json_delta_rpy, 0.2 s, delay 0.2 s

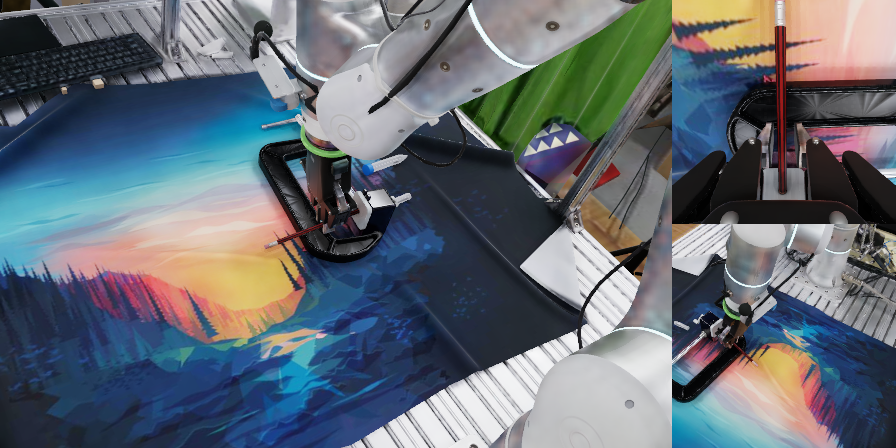R 510 -98 51, -2 -19 -98, 99 -14 0, 21. Camera -19 437 815, 48 -51 -71, -53 -82 22

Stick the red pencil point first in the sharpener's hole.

{"arm": {"position": {"x": -0.7, "y": 0.2, "z": -0.3}, "grip": 0.00}}
